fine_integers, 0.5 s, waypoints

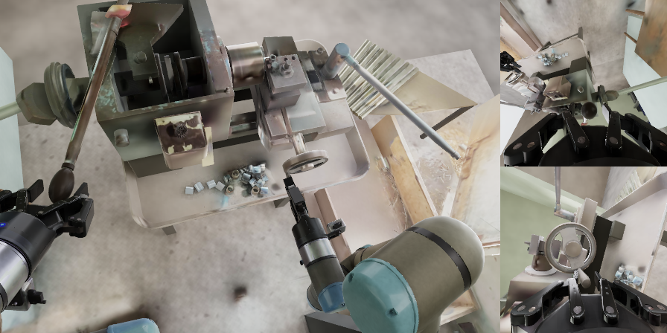R 495 -88 912, 96 0 -27, -27 -23 -94, 38. L 510 369 1227, 66 -23 -71, 33 94 0, 63. Camera 315 190 1795, 27 -20 -94, -26 -96 13
49532,-8846,91206,-16000,12720,-12121,3765,50965,36851,122732,4028,23313,-1627,6269

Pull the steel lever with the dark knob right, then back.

49534,-11110,89189,-19342,9614,-14648,3689,50975,36855,122731,4029,23317,-1628,6221
